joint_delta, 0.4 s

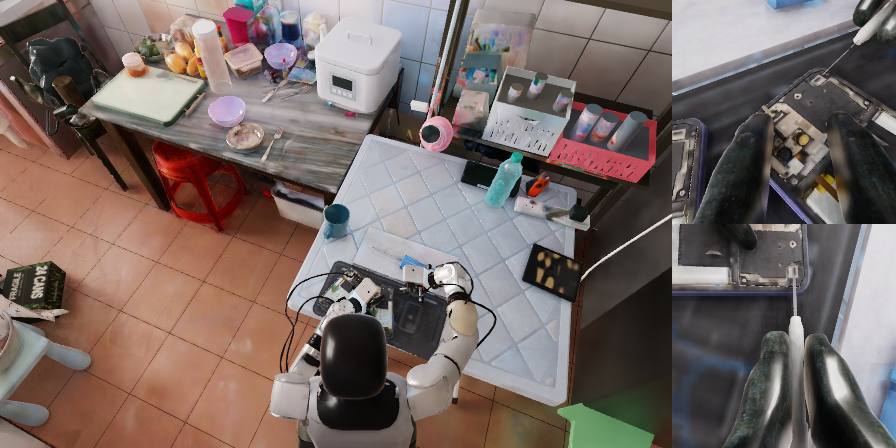R joints -65 -45 58 60 28 -17 68, 344 -167 46, 17 59 -79, 98 -13 12, 7. L joints -36 5 -23 10 1 34 -24, 338 -79 36, 55 -70 -46, -79 -61 0, 27. Camera -160 27 1158, 55 1 -83, -1 -100 -2

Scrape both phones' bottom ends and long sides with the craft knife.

R499491499488498508494493 L503500500501501513503499
